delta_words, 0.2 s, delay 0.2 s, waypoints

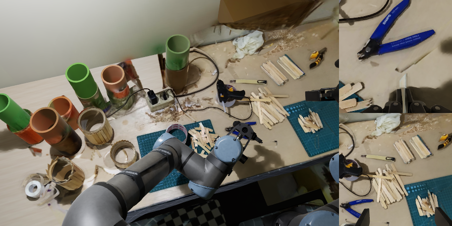R 448 703 394, -4 88 48, 100 -1 9, 87. L 235 995 315, 24 93 29, 76 0 -65, 8. Camera 1010, 0 90 43, 100 0 0

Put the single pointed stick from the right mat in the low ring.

R right 0 tipaway 0 L left 9 up 48 near 1 tipaway 0 close 8
